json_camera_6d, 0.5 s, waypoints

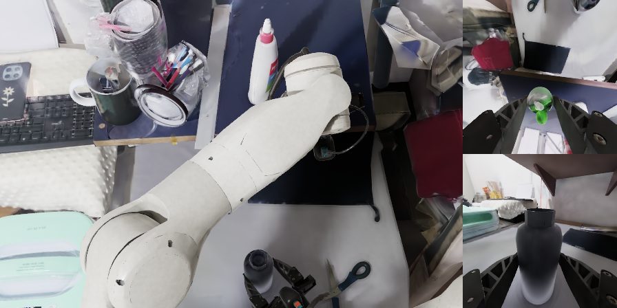R 57 245 1243, -56 -59 58, 81 -52 25, 61. L 148 -74 1031, 13 2 99, -98 16 12, 40. Camera 1276, -4 -48 -88
{"right": {"position": [0.057, 0.245, 1.243], "rotation": [-0.153, -0.612, -0.776, 0.813, -0.524, 0.254], "gripper": 0.061}, "left": {"position": [0.148, -0.074, 1.031], "rotation": [0.157, 0.987, -0.039, -0.979, 0.161, 0.122], "gripper": 0.040}}

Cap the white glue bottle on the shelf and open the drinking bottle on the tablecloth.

{"right": {"position": [0.059, 0.246, 1.246], "rotation": [-0.159, -0.620, -0.768, 0.820, -0.516, 0.246], "gripper": 0.020}, "left": {"position": [0.163, -0.089, 1.079], "rotation": [-0.168, 0.984, 0.055, -0.975, -0.174, 0.141], "gripper": 0.000}}
